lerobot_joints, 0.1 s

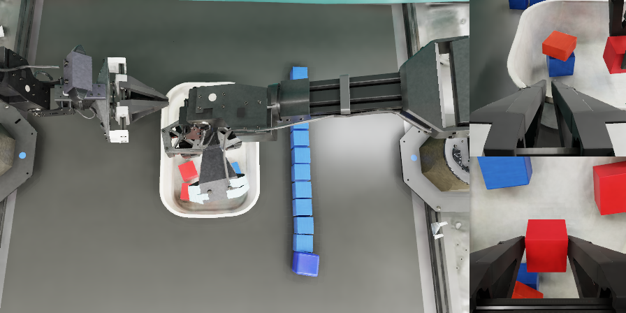R joints -2 33 -12 0 70 -105, 18 20 54, 0 -3 -100, -22 97 -3, 29. L joints 27 15 69 22 -70 -3, 97 118 75, 10 -97 -24, -99 -11 1, 0. Camera -137 -4 677, 21 -3 -98, 1 -100 4
{"right_j1.pos": -2.3, "right_j2.pos": 32.5, "right_j3.pos": -11.7, "right_j4.pos": -0.1, "right_j5.pos": 70.3, "right_j6.pos": -104.8, "right_grip.pos": 52, "left_j1.pos": 27.2, "left_j2.pos": 14.6, "left_j3.pos": 68.9, "left_j4.pos": 22.3, "left_j5.pos": -70.4, "left_j6.pos": -3.4, "left_grip.pos": 0}

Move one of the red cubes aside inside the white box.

{"right_j1.pos": -2.6, "right_j2.pos": 32.2, "right_j3.pos": -11.7, "right_j4.pos": -0.2, "right_j5.pos": 69.7, "right_j6.pos": -105.2, "right_grip.pos": 30, "left_j1.pos": 27.0, "left_j2.pos": 15.1, "left_j3.pos": 68.8, "left_j4.pos": 22.8, "left_j5.pos": -69.6, "left_j6.pos": -3.4, "left_grip.pos": 0}
